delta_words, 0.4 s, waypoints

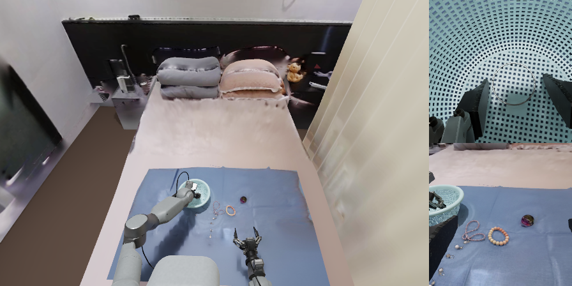R 161 1154 465, -10 24 97, 100 2 9, 100. L -136 1374 786, 12 86 49, 97 0 -23, 51. Camera 1395, 0 73 69, 100 0 0

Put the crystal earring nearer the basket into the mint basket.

L left 4 up 63 near 23 cw 1 open 1
